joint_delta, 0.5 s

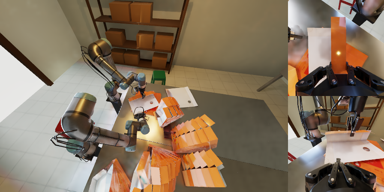R joints 101 -65 114 -118 -38 63, 387 122 72, -38 73 -57, 89 46 0, 0. L joints 73 -100 133 -124 -90 -52, 379 331 109, 0 0 -100, -57 82 0, 51. Camera 543 -343 1016, -13 59 -79, 98 21 0

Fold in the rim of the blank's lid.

R500504501495500500499 L467466520513500540460
